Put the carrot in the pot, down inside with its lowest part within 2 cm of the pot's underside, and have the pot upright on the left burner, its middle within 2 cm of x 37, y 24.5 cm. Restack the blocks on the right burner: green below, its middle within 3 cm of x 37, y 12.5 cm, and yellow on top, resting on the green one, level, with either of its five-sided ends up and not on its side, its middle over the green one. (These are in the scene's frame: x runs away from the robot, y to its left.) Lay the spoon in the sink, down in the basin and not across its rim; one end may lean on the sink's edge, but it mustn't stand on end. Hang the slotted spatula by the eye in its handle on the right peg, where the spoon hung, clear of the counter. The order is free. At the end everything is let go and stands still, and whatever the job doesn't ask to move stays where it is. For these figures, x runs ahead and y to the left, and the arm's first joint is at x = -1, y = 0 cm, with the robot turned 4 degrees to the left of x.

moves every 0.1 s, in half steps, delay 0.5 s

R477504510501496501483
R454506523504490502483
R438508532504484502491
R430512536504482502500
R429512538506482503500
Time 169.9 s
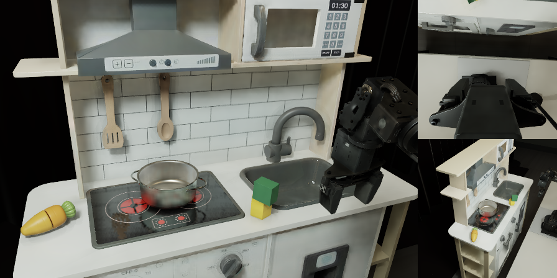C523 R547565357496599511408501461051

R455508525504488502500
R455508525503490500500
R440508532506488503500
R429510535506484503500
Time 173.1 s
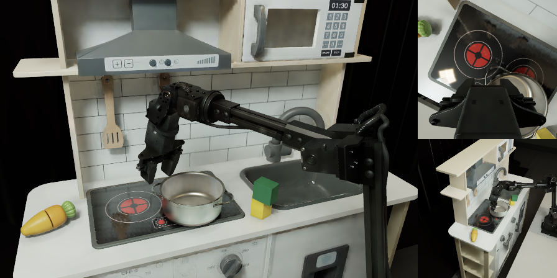C523 R475575393476596517433497426035

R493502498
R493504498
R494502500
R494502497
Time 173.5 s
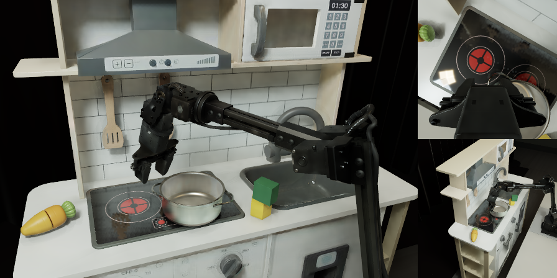C523 R473575393476596517435497424035

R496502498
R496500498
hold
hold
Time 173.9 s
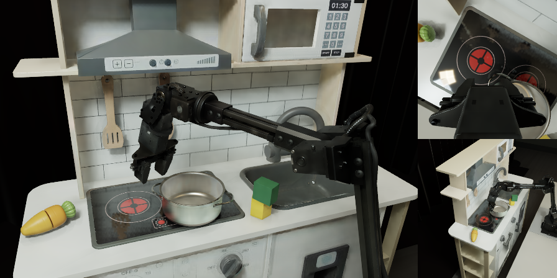C523 R473575393476596516435497424035

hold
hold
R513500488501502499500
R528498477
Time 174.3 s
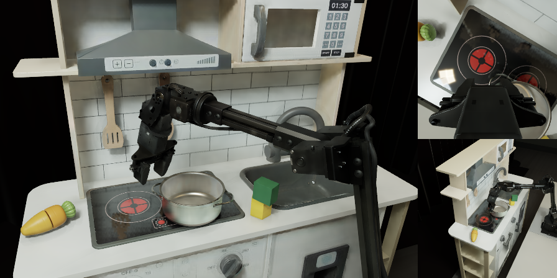C523 R472576393476596516436497423035

R537498469503502500500
R535486471506502503500
R531486475
R526490481
R520494487
R518494490
R516494491504502502500
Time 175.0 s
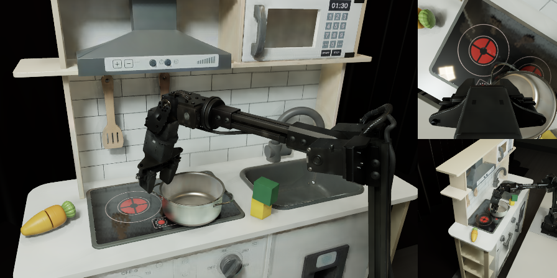C523 R477577388476596515437497422035

R515494492504504502500
R515496492
R517496492
R516496491
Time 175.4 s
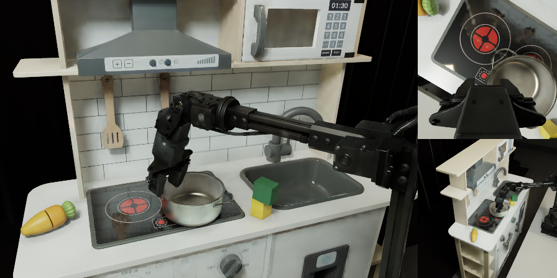C523 R481576384476596515438497422035

R510494496
R506496500
R504498502
R506496500
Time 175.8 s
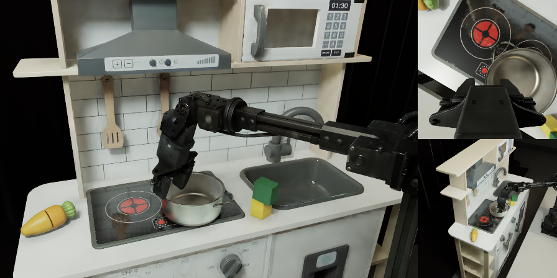C523 R483576382476596516438497422035

R506496500
R504498502
hold
hold
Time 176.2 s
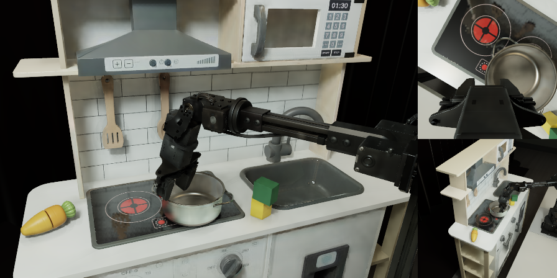C523 R483576381475595516438497422035

hold
hold
hold
R496526504
R491552505500498497500
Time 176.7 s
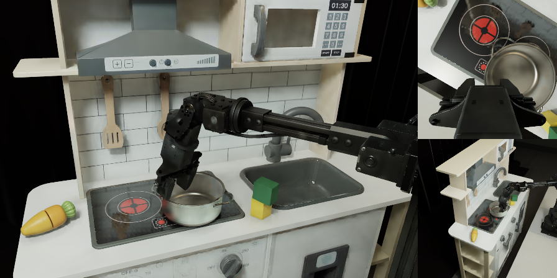C523 R484576382476595518437498423035

R493560504
R493556504
R497540503
R499518501
R499508501
R499506501
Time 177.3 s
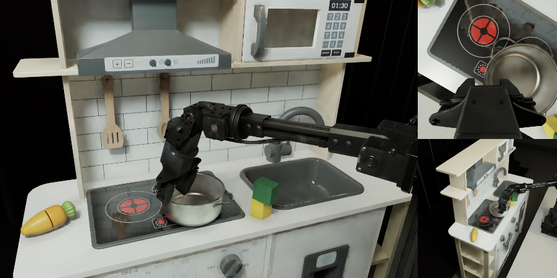C523 R483581382474595520437499422035

R500506500
R500506500500500500466
R499506501500500500466
R500504500499500499481
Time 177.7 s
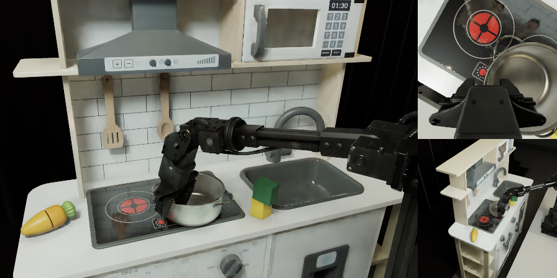C523 R482585383475595519437499422035

R500504500499500499494
R501502501500500500494
R500502500500500500494
R500482500
R500460500501498501494
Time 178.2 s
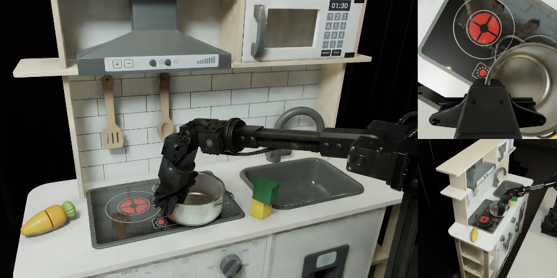C523 R482586383475595519437499422008

R500458497
R497456494498500504494
R499472496
R500484497
R500488497
R500488497
R500488497
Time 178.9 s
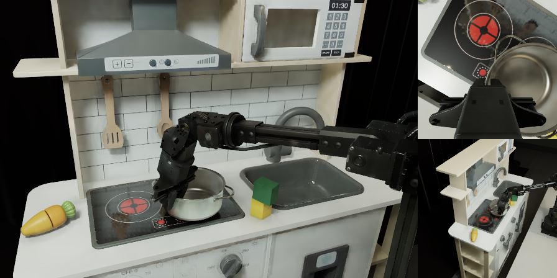C523 R482582383476595518437499422008

R500488497
R500488497
R501492499
R499496499
hold
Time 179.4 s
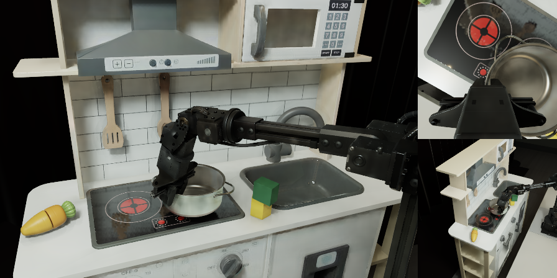C523 R482581383476595518437499422008

hold
hold
R479500500
R456502502
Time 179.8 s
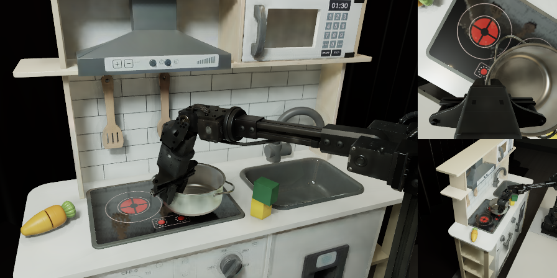C523 R482580383475595518437498422008

R436508504
R429520502
R433520504
R439524507503500494494
R446526509503500494494
R453526508
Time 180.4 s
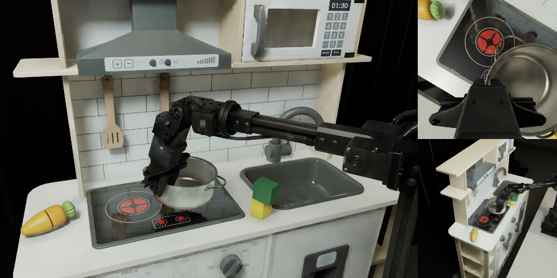C523 R475577383472594519437497422008

R463522507
R476520506
R484522509
R491526511
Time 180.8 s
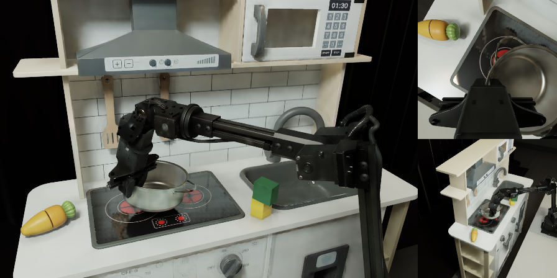C523 R462578384472594519438497422007

R492526510
R492522512
R492520512
R494520511
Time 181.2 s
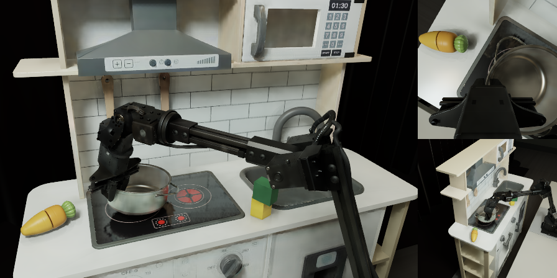C523 R457580384472594519438497422007

R494522511
R494518511
R495516510
R498518510503502497521
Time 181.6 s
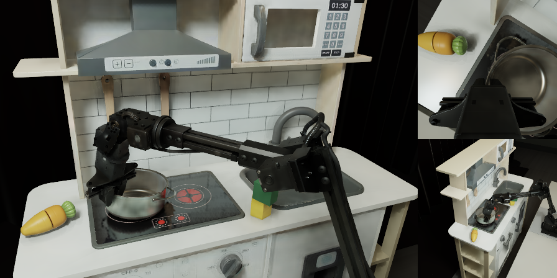C523 R455583385474595518438498422007

R500516508501502499521
R498516507501502499514
R500510506
R500506503
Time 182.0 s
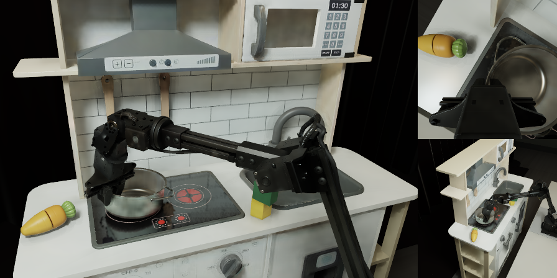C523 R454583386474595519438498422007

hold
hold
R501504501
hold
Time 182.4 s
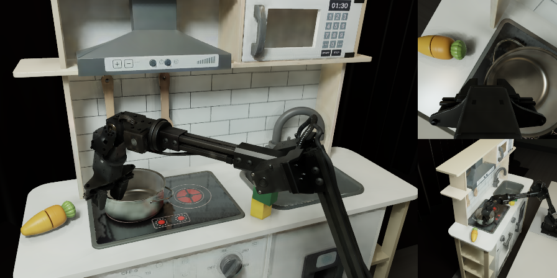C523 R454585386474595519438499422026

hold
hold
hold
R501470489497498500500
R501440477496496501500
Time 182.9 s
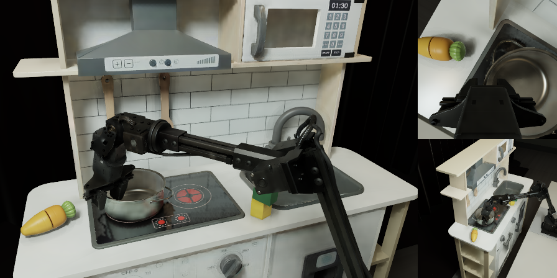C523 R454585386474594520437499422026

R504432486500488506525
R503442494502478509525
R499462496504470513513
R496478498506466516500
R493486498506466516500
R494492500505466514500
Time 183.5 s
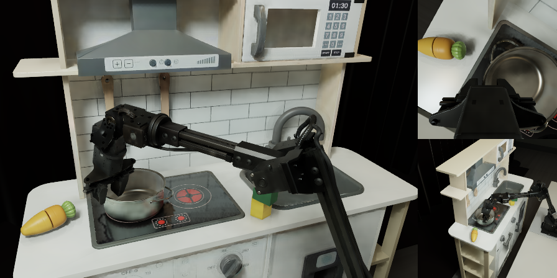C523 R454581386474595519437499422032

R496492504508466515500
R494490503506468516500
R493488501506466516500
R496490504508466517500
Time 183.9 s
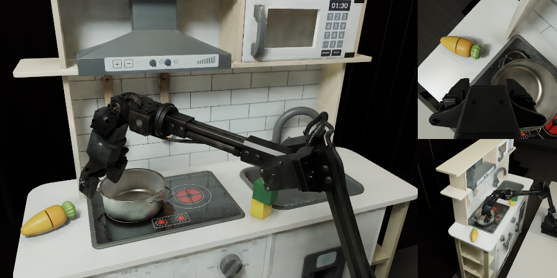C523 R452576383462591514460497408051

R497492506506468516500
R496490504508468515500
R493490504508468517500
R493494504506468516500
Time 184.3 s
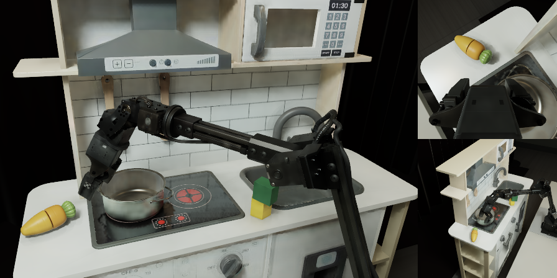C523 R449576383450586506486499401051

R494496505506468513500
R494494505508466515500
R493502504506466513500
R496500501504466513500
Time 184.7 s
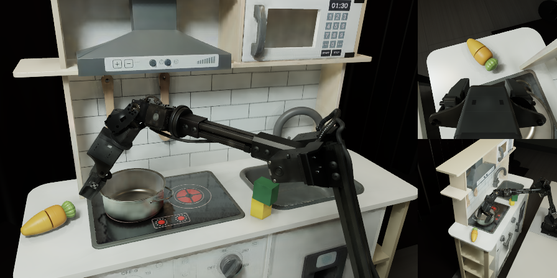C523 R447574382440580496511504401051

R496500501504464513500
R494500503505466512500
R494500503505466512500
R494500503504464513500
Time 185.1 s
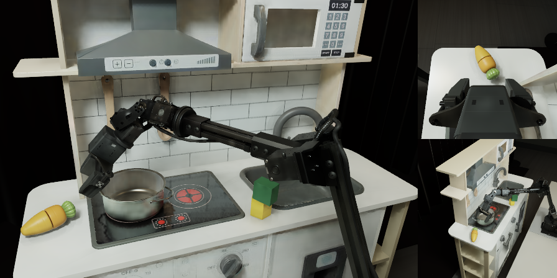C523 R445573383434574486534513407051

R485508498505466514500
R478518493505470512500
R483516491501478507500
R486512488500488503500
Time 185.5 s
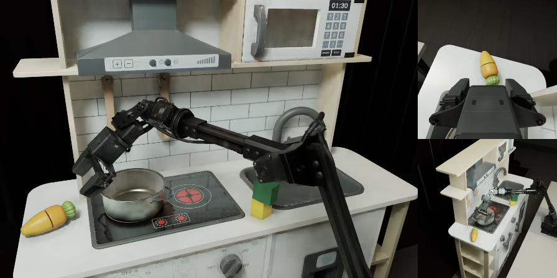C523 R444574382433569473555521419051

R488510487499494501500
R488506487500494503500
R488506489500494503500
R486504488500494503500
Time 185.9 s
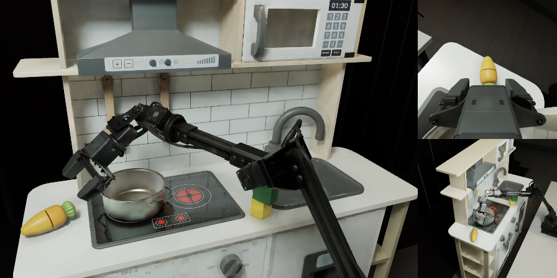C523 R441576382434565463567528431051

R485504484501494504500
R487502485501496504500
R488500489
R492498491
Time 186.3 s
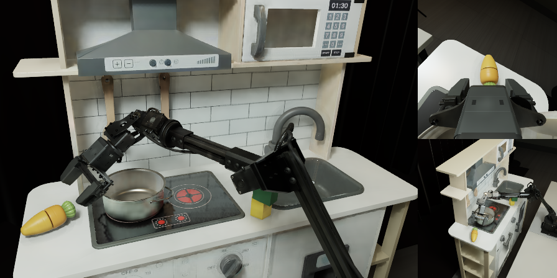C523 R440579382435565462567527431051

R495498491
R496494493
R495494494
R495494494
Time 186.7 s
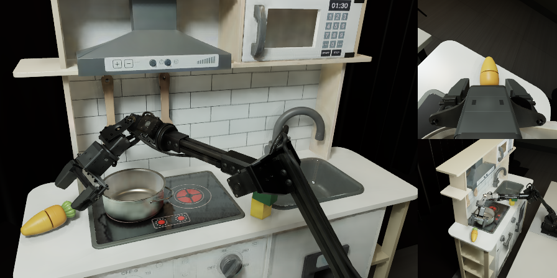C523 R438580381435565461568528432051

R495494491
R497496494
hold
hold
hold
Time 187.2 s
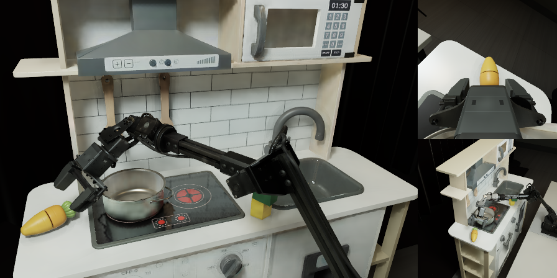C523 R438580381434565461568528432051

R485516495
R471532491499500499500
R462544485
R463546483
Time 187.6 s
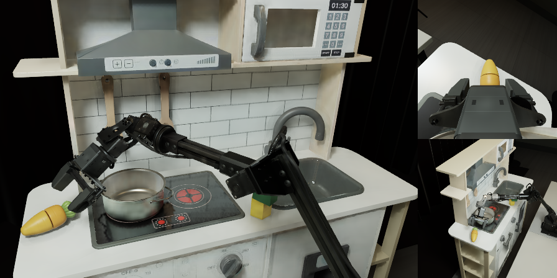C523 R437580380434564460568528433051

R478528490
R492514497
hold
R501498504
hold
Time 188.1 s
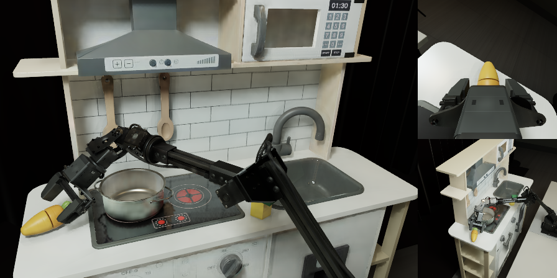C523 R431587378435564460569529434051

R503500503500502500460
R501502501500502500460
R501498501500502500464
R501498501500502500464
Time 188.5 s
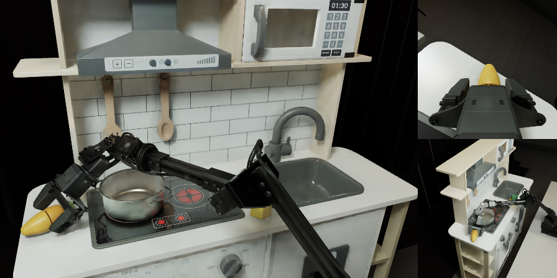C523 R429588377435564459570529434051

R501500501500500500464
R518488511
R534476520
R539470522
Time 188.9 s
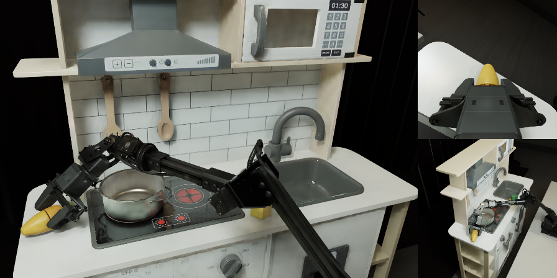C523 R429588377434564460569530434037

R538466525
R526472517
R512486508
R506494500
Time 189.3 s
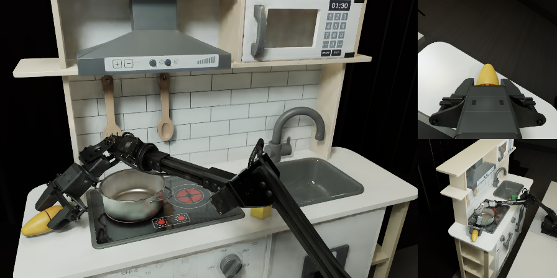C523 R430588377435564459569528434037

R504494499
R506494497
R506494497
R504496502
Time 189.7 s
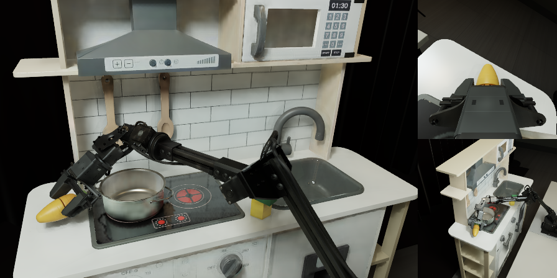C523 R435584381434564461568528432037

R503494503
hold
hold
hold
R500486497499506496490
